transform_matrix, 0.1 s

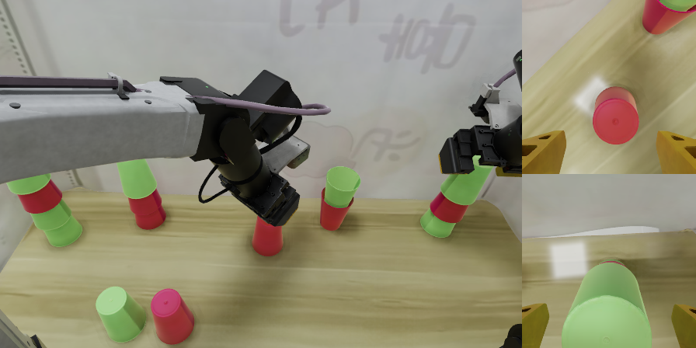R 292 -340 168, 40 -4 -92, -10 -99 0, 82. L 266 17 131, 30 -30 -91, -72 -69 -1, 58. Camera -84 56 544, 70 -6 -71, -6 -100 2
right matrix: 0.911 -0.101 0.399 0.292 -0.094 -0.995 -0.037 -0.340 0.401 -0.004 -0.916 0.168; gripper: 0.082
left matrix: 0.622 -0.723 0.302 0.266 -0.658 -0.691 -0.298 0.017 0.424 -0.013 -0.905 0.131; gripper: 0.058

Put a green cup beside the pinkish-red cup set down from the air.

right matrix: 0.911 -0.102 0.399 0.291 -0.095 -0.995 -0.037 -0.339 0.400 -0.005 -0.916 0.166; gripper: 0.061
left matrix: 0.655 -0.653 0.380 0.284 -0.572 -0.757 -0.316 0.044 0.494 -0.010 -0.869 0.178; gripper: 0.059
